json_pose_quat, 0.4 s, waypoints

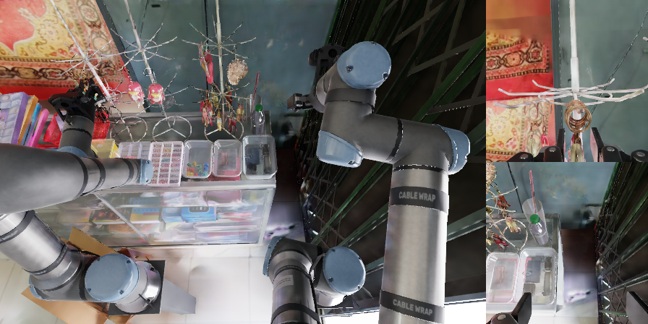R 377 -232 429, 50 0 -87, 0 -100 0, 88. L 570 454 351, 99 13 0, 13 -99 -1, 28. Camera -119 -30 985, 51 -2 -86, -3 -100 0
{"right": {"position": [0.377, -0.232, 0.429], "rotation": [0.000, 0.966, -0.001, 0.257], "gripper": 0.088}, "left": {"position": [0.570, 0.454, 0.351], "rotation": [0.047, -0.706, -0.043, -0.705], "gripper": 0.028}}

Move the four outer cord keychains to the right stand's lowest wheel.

{"left": {"position": [0.572, 0.454, 0.351], "rotation": [0.046, -0.707, -0.043, -0.705], "gripper": 0.000}}
